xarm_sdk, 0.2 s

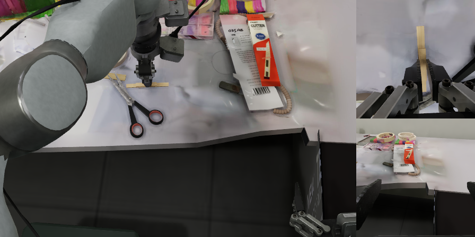R 416 -218 146, 95 13 -28, 13 -99 1, 100. L 661 119 16, -1 1 -100, -99 -13 1, 7. Camera 105 7 972, 44 4 -90, 8 -100 0
right.set_servo_cartesian([416.3, -218.1, 145.9, 177.3, -73.8, 10.2])
right.set_gripper_position(850)
left.set_servo_cartesian([661.2, 119.2, 15.7, 179.6, 0.4, -82.4])
left.set_gripper_position(63)

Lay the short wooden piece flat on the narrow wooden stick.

left.set_servo_cartesian([662.4, 118.7, 14.3, 180.1, 0.3, -82.9])
left.set_gripper_position(189)
